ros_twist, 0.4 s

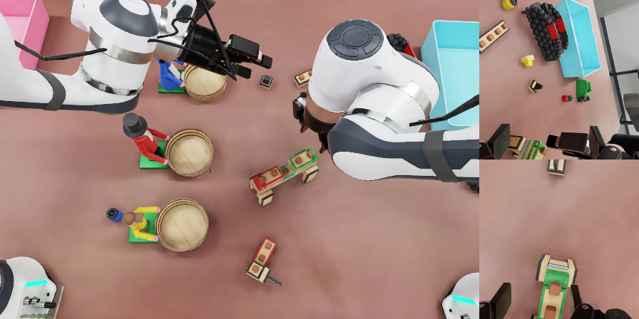R 333 -138 165, 4 -2 -100, -76 -65 -1, 59. L 443 -12 266, 1 -86 -51, -28 -49 82, 77. Camera -4 -1 896, 36 3 -93, 3 -100 -2

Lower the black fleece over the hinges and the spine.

right_twist: {linear: {x: 0.100, y: -0.093, z: -0.013}, angular: {x: -0.03, y: -0.04, z: 0.44}}
right_gripper: {position: 0.088}
left_twist: {linear: {x: 0.000, y: 0.000, z: 0.000}, angular: {x: 0.00, y: 0.00, z: 0.00}}
left_gripper: {position: 0.077}
